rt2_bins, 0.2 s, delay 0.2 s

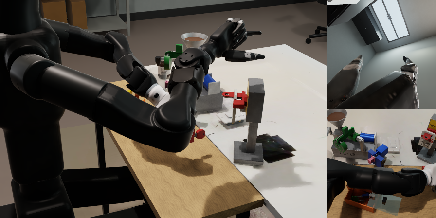R 590 -252 371, 88 -48 -2, 43 78 45, 76, tips 17 71 173, 17 159 188, 6 91 124, -9 97 116, -31 110 118. L 410 -180 91, 52 -1 -85, 13 -99 9, 19, tips -11 98 162, -12 143 169, -3 111 116, 11 112 111, 34 113 109. Camera -107 -1126 768, 37 79 -48, 91 -42 0

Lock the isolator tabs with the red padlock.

0 128 128 128 128 128 128 42 128 128 128 128 128 128 128 128 128 128 128 128 128 128 128 141 141 135 112 145 146 255 128 128 128 128 128 128 128 128 128 128 128 128 128 128 128
